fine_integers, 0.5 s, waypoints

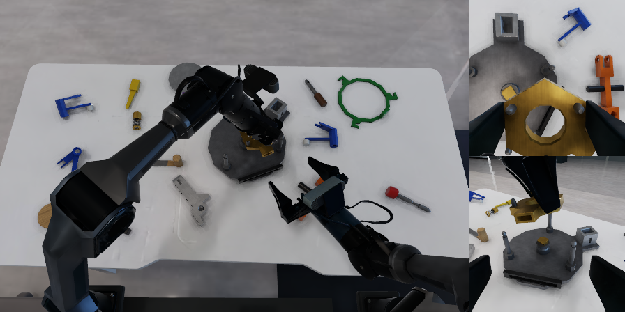R 268 -106 142, 78 56 -27, 58 -82 -3, 94. L 366 -37 167, 16 -37 -91, -62 -76 19, 74. Camera 2 1 852, 40 2 -92, 2 -100 -1
26787,-10604,14236,-21355,-6527,-16033,9396,36554,-3690,16701,26590,-9019,4004,7446

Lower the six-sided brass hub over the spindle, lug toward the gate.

25822,-11092,11832,-22122,-7059,-15304,9330,40949,-1744,8415,28586,-9959,3736,3353
